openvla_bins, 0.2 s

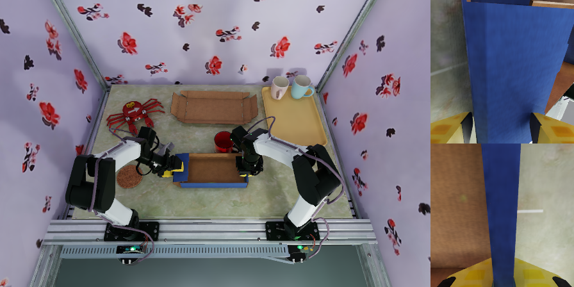R 128 126 982, -3 58 82, 100 1 3, 8. L -155 112 966, 71 42 57, 71 -40 -58, 46. Camera 949, 1 -51 -86

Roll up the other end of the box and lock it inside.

128 128 128 128 128 128 0 138 129 130 127 113 137 128
